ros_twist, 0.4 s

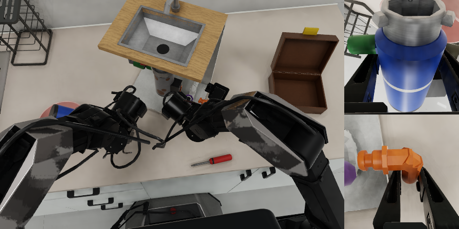R 367 -134 45, 53 -36 -77, -62 -78 -6, 17. L 348 216 139, 54 55 -63, -84 39 -38, 56. Camera 54 20 763, 41 -6 -91, -14 -99 0

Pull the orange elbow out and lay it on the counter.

right_twist: {linear: {x: -0.107, y: 0.016, z: -0.035}, angular: {x: 0.79, y: 0.92, z: -0.30}}
right_gripper: {position: 0.002}
left_twist: {linear: {x: -0.070, y: -0.193, z: -0.142}, angular: {x: -1.13, y: 0.36, z: 0.40}}
left_gripper: {position: 0.044}
